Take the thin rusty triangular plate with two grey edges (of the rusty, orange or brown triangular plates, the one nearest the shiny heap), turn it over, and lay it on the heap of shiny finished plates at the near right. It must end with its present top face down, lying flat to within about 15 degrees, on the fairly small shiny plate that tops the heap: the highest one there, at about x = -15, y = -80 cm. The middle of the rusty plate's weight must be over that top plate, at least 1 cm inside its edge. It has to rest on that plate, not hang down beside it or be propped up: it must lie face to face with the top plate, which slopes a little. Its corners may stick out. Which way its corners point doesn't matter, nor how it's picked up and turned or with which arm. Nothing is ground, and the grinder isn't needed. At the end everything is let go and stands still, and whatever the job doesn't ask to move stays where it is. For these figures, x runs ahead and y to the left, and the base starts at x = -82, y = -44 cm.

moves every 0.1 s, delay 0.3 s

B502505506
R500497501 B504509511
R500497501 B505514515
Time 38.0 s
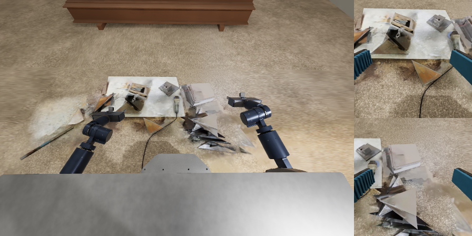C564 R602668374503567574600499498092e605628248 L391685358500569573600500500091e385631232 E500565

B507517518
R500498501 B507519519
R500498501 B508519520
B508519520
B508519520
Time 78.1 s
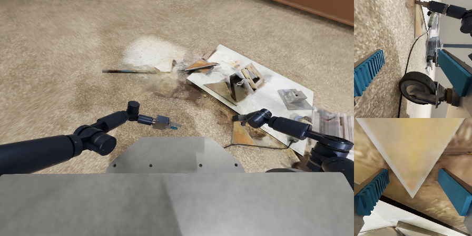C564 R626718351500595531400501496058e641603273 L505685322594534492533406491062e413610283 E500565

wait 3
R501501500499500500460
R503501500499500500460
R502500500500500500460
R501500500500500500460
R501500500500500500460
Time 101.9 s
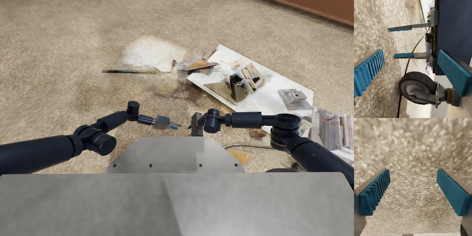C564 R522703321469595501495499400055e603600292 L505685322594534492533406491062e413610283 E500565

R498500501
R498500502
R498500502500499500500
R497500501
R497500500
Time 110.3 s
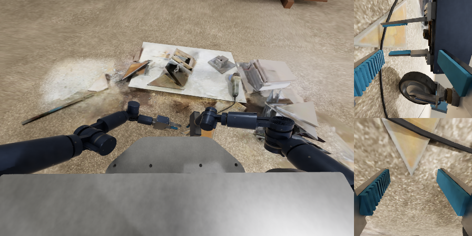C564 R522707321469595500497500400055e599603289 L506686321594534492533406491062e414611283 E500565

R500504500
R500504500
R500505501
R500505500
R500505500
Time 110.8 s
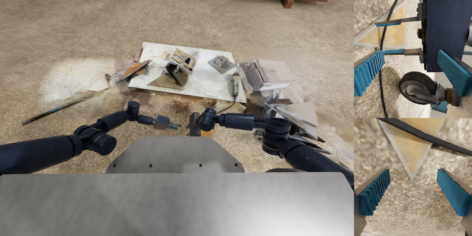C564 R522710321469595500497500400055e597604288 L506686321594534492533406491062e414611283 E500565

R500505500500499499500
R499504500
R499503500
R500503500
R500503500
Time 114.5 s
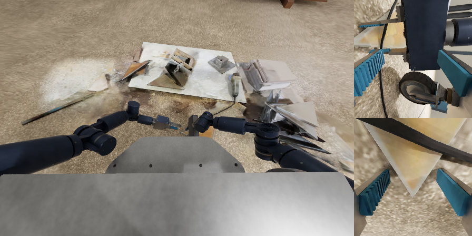C564 R521720321469595501498500400055e589607284 L506686321594534492533406491062e414611283 E500565

R500501500
R500502500
hold
R500502500
hold
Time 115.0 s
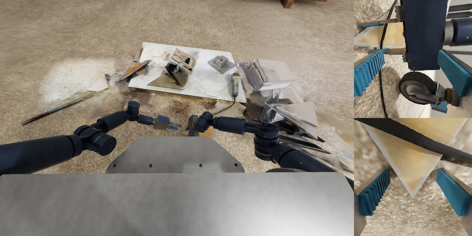C564 R521720321469595501498500400055e589608284 L506686321594534492533406491062e414611283 E500565

R500500500 B500500500
R500500500
R503499501
R503500501
hold
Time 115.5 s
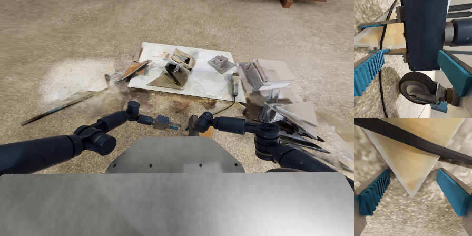C564 R520719320469595500498500400055e589608284 L506686321594534492533406491062e414611283 E500565

hold
hold
R500501501
R499500503
R499500503
R499501502
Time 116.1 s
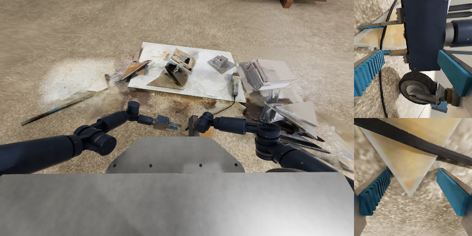C564 R521720321469595500499500400055e590608284 L506686321594534492533406491062e414611283 E500565

hold
hold
hold
hold
hold
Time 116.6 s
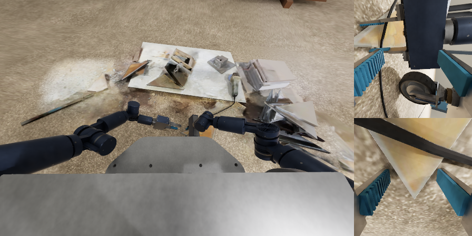C564 R521720322469595501498500400055e589607284 L506686321594534492533406491062e414611283 E500565

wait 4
R499501500
R499501499
hold
hold
hold
R499501500
hold
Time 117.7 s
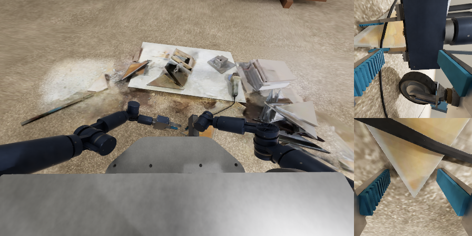C564 R521720322469595501498500400055e588607284 L506686321594534492533406491062e414611283 E500565

hold
hold
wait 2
R500500499500500500460
R500500498500500499460
R500500498500500499460
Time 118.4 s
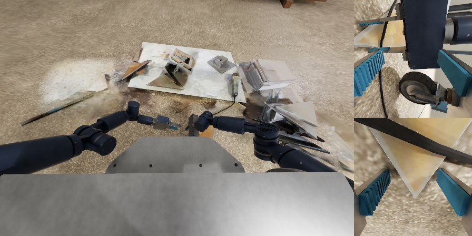C564 R521720322469595501498500400055e588607284 L506686321594534492533406491062e414611283 E500565

R500500499500500500460
R501501500500500500460
R500501499
hold
hold
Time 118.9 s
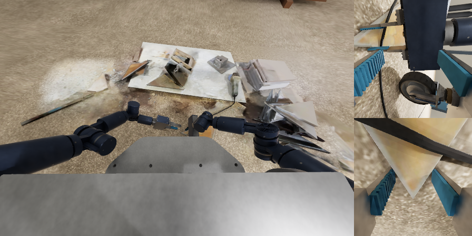C564 R521720322470595501498500400043e589607284 L506686321594534492533406491062e414611283 E500565

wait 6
R500499500
R501499500500500501490
R501498500
R501497500500500502490
R501495500501501503490
R501494501501501503490
R502491500501500504490
R502489500502500506490
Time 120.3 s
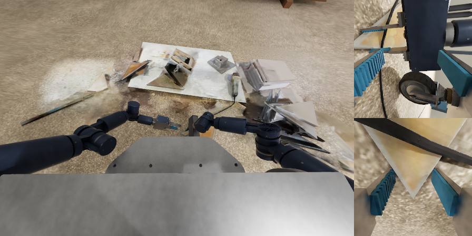C564 R521719320467594501498500400042e593608284 L506686321594534492533406491062e414611283 E500565

R503488500502500507490
R503487500502500507490
R504486500503500507490
R504486500503500507490
R504489500502500505490
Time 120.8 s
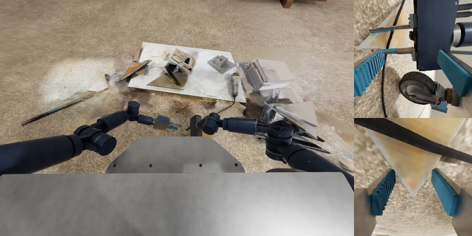C564 R521713320457590503498503400042e604608284 L506686321594534492533406491062e414611283 E500565

R504489500502500505490
R505487500502500507490
R505489500502500506490
R505489499502500506490
R505487499502500507490
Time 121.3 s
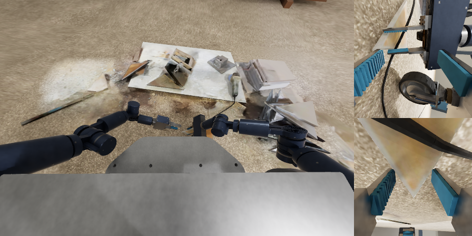C564 R523706320447585507497506400042e616608282 L506686321594534492533406491062e414611283 E500565

R505489499502500506490
R505489499502500506490
R506488499502500506490
R506489499502500506490
R505491499502500505490
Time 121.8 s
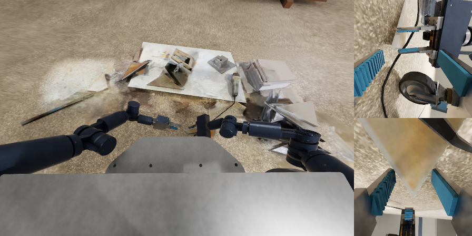C564 R525701319438578510496510401042e625608278 L506686321594534492533406491062e414611283 E500565

R503495500
hold
hold
hold
L504505499502498504500
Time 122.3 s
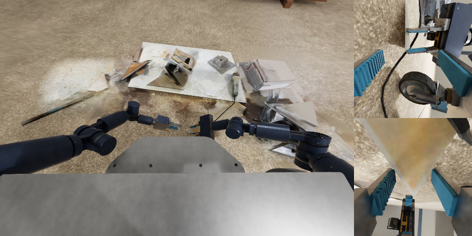C564 R527697318433573511496511401042e631607276 L506686321594534492533406491062e414611282 E500565

Re495492501 L504505499502498504500e502496494
R500498500e498495501 L502499498e499498497
Re499500500 L500500499e498499501
L498501501501498502500
R500502500 L499499499501498502500
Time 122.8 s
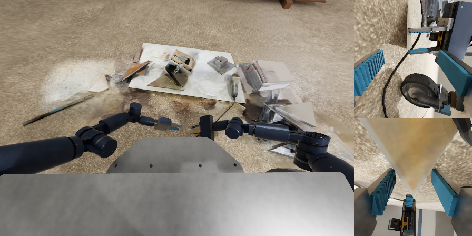C564 R527696319433573512495511401041e629605276 L507686321593537493536407489062e412611281 E500565

L503505489503496507500
Re499499501 L504504496502496506500e486518475
Re500499501 L501503493e495505493
L504503499502498504500
L509506497503495508500
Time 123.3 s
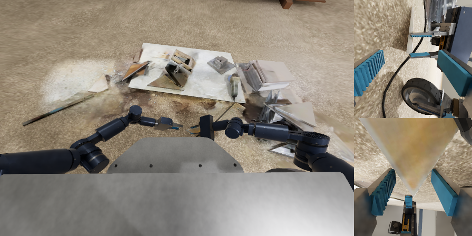C564 R527697319433573512495512401042e629605276 L508688320590543499543410490062e404619272 E500565

L511509494504495509500
L506506497504498505500
L507504499
Re500500500 L506502500e504497504
L509501501
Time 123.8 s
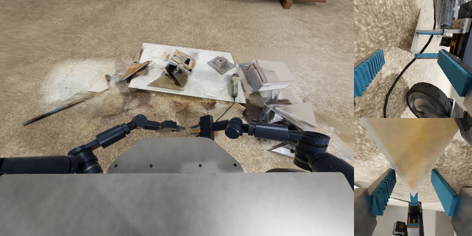C564 R527697319433573512495512401042e629604276 L512690319586551506552415488062e402622268 E500565

Re500500500 L505502501e503496506
L508502501
Re500500500 L506501501e504496505
Re500500500 L503499500e498497506
Re500500500 Le495496507
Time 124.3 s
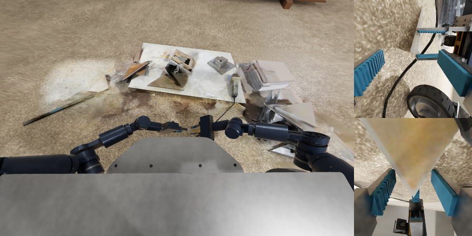C564 R527697319433573512495512401042e629605276 L514693319585552506553416488062e404621269 E500565

L505502501
Re500500500 L505502501e504497504
L504500500
Re500499500 Le500498502
Re500499500 Le498497504
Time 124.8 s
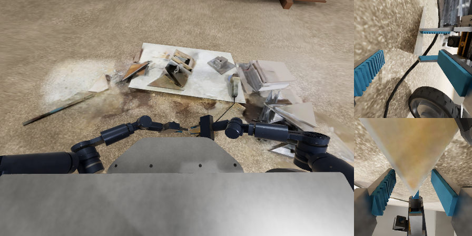C564 R527697319433573512495512401042e629605276 L516693319585552506553416489062e405619272 E500565

Re500500500 Le496496506
L505501501
Re500499500 L505502500e505497503
Re500499500 L503499500e500497505
Re500500500 Le496496507
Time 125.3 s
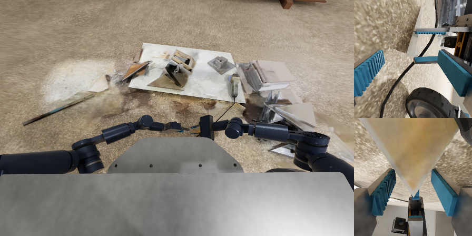C564 R527697319433573512495512401042e629605276 L517694319585552507553416488062e406618274 E500565

L504501501
Re500499500 L504502501e504497503
Re500499500 Le500497504
L503501501
Re500500500 L503502500e503496504
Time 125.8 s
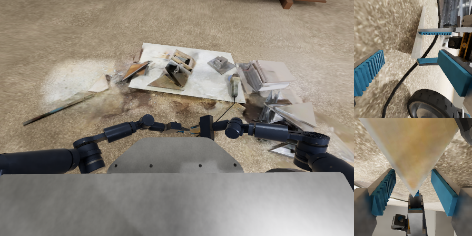C564 R527697319433573512495512401041e629605276 L519694319585552506552416488062e408617276 E500565

Re500500500 Le499496506
L503501501
Re500499500 L502501502e503496504
Re500499500 Le499496506
L502501501
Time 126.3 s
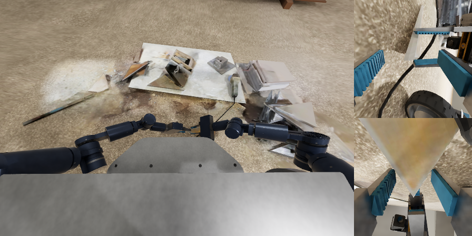C564 R527697319433573512495512401041e629605276 L520695319585552506552416488062e410615277 E500565

Re500500500 L502502501e503496504
Re500500500 Le500495506
Re500499500 Le498495506
L502501502
Re500500500 L501502502e503498502
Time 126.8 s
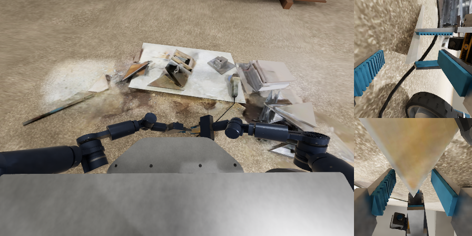C564 R527697319433573512495512401041e629605276 L522695319585552506552415488062e412614279 E500565

Re500500500 L500500501e500497503
L500501501
Re500499500 L500501502e501496504
Re500499500 Le500496505
L501502502
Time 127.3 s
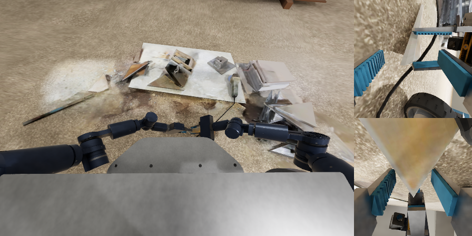C564 R527697319433573512495512401041e629605276 L523695319585552506552415488062e414613280 E500565

L501502502
hold
L498500502
L498500502
hold
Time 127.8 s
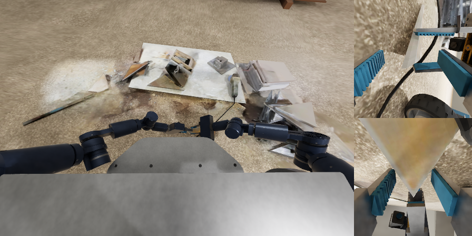C564 R527697319433573512495512401041e629605276 L524696319585552506552415488062e415612281 E500565

hold
hold
hold
L501501500499502503500
L502501500497504506500
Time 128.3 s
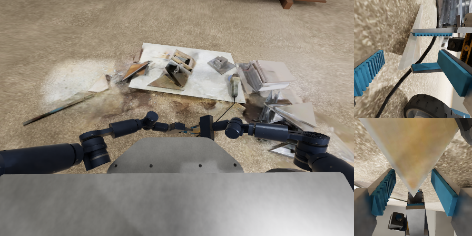C564 R527697319433573512495512401041e629605276 L524695319585552506552415488062e416611282 E500565

Re500499501 L502499501499503504500e509490508
L503499501499503503500
L505501499498504504500
L505498501499503503500
L505498500
L504500500499502501500
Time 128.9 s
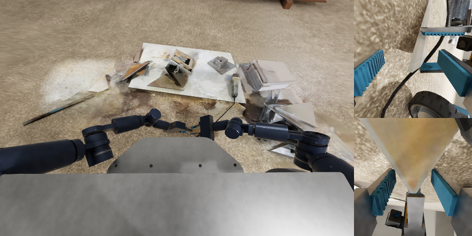C564 R527697319433573512495512401041e629605276 L524697320581559499559420488062e422606285 E500565

L504501500
L504502501500501502500
L503502501
L503501500500501501500e501506496
L502501500e499509495
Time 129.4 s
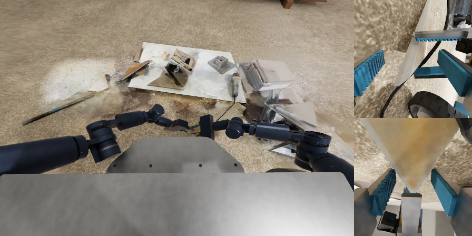C564 R528698319433573512495511401041e631607276 L527699319579562497561422488062e430604285 E500565

L501501501
L501502501
L503501500
L503502500e502507495
L503501500e503506494
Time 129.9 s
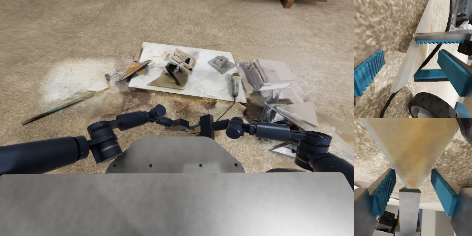C564 R528697319433573511495511401041e631607276 L528699319578563497562422488062e431604284 E500565

hold
L502501501
L502502501
L502502500
L502501500
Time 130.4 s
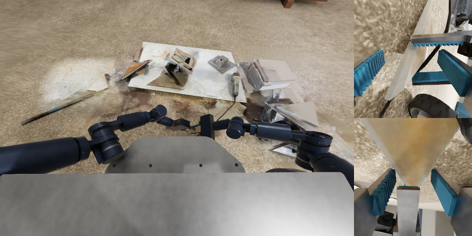C564 R528697319433573511495511401041e632607276 L529698319578562497562422487062e432605283 E500565

hold
hold
hold
hold
L500500500500500500460
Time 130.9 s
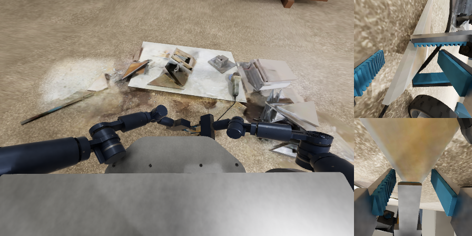C564 R528695318433573511496511401041e632605276 L530696319578563498562422487062e433603282 E500565

L500500500500500500460
L500501500500500500460
L500501500500500500473
L500500500500500500478
L500500500500500500478
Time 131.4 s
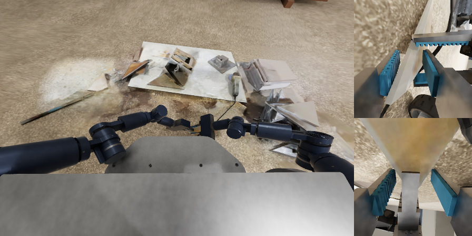C564 R528694318433573511496511401041e632605276 L529697319578563498562423487023e433603282 E500565

L500500500500500500478
hold
hold
hold
hold
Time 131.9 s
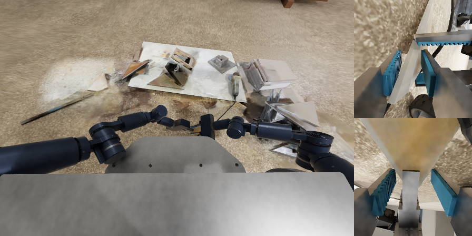C564 R528694318433573511496511401041e632605276 L529697319578563498562423487023e433603282 E500565

R500501500500500500517
R500501500500500500517
R500500500500500500512
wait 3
R504496500
R508492501
R511491501
R511491501
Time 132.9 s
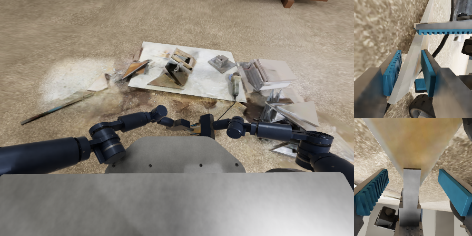C564 R527693318432572511496512401058e633605276 L530696319578563498562423487023e433603282 E500565

R509493501
R508492501
R509491501
R510490502
R510490502
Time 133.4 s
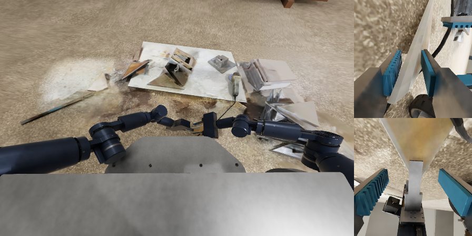C564 R532688319432573511496512401058e638602276 L530696319578563498562423487023e433603282 E500565

R510490502
R510490502
R508492502
R508492503
R508491505
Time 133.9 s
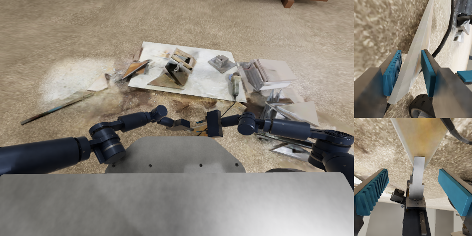C564 R537683320432573512496512401058e643599275 L530696319578563498562423487023e433603282 E500565

R509490506
R509490505
R509490505
R509491505
R509491506
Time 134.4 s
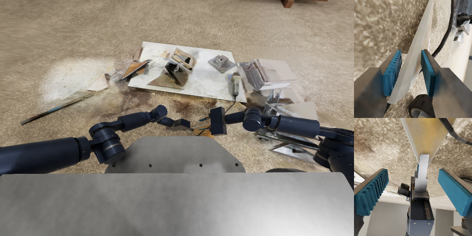C564 R541678323432573512496512401058e646595275 L530696319578563498562423487023e433603282 E500565

R508491505
R508490505
R509490505
R509490506
R509491506
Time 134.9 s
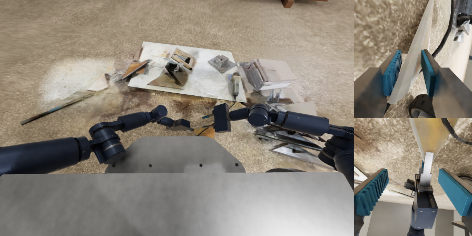C564 R546673325432573512496512401058e649592275 L530696319578563498562423487023e433603282 E500565

R508491506
R508490505
R509490505
R509491506
R508490506
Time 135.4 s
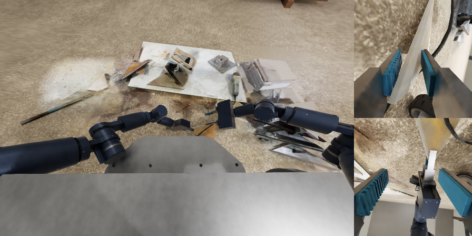C564 R550667328432573512496512401058e652589275 L530696319578563498562423487023e433603282 E500565

R509490505e503502496
R509490505e503503495
R508491505
R508491505
R509491505
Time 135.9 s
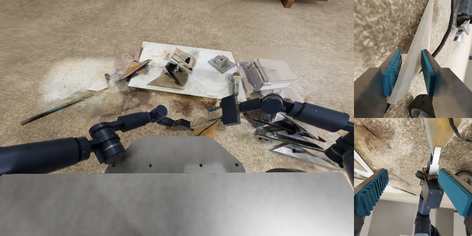C564 R554661331432572512496512401058e654587274 L530696319578563498562423487023e433603282 E500565

R509491506
R508490505
R504494503
R501499501e499505498
Re498506498
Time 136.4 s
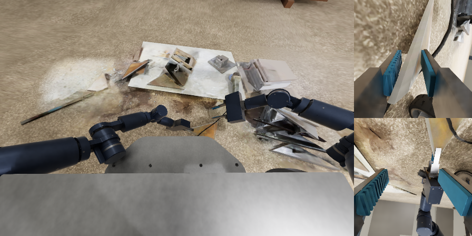C564 R559657334432573511496512401058e655586274 L530696319578563498562423487023e433603282 E500565

hold
hold
R503496500 L497496503500501501490
R505492501 L495492506501501502490
R506492501499500500500 L494489507502501503490
